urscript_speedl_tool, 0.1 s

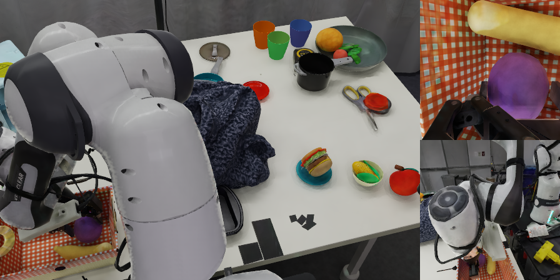R -302 933 545, 34 94 1, -91 33 -24, 75. Camera 965, 0 75 66, 100 0 0

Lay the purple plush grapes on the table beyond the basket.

speedl(in_tool([0.000, -0.002, -0.005, -0.02, -0.01, 0.00]), a=5)
rq_move(157)
